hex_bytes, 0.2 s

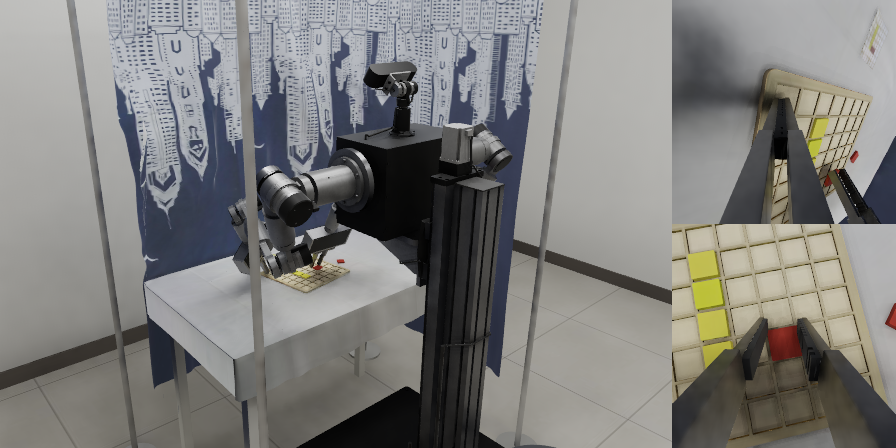R -70 824 1860, -28 87 40, 80 -1 60, 24. L -236 835 1827, 23 83 50, 36 -55 75, 0. Camera 856, 0 34 94, 100 0 0

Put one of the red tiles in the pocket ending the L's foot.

7E97FA8398328167D3DD57F97E780C8357DE7E9FFF
